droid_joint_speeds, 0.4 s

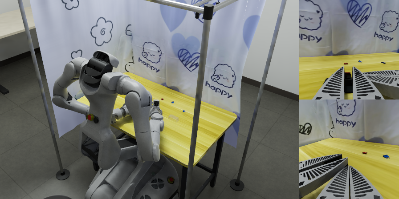R joints -89 -24 -25 -118 15 -21 10, 467 67 19, 68 65 -34, 66 -75 -10, 0. L joints 88 44 46 -112 -19 -18 42, 469 101 42, 98 -17 -12, -17 -99 0, 23. Camera -849 -995 1239, 63 53 -56, 64 -77 0

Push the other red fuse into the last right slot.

[0.00, 0.00, 0.00, 0.00, 0.00, 0.00, 0.00, 1.00, 0.00, 0.02, 0.00, -0.01, 0.00, 0.01, -0.01, 0.93]
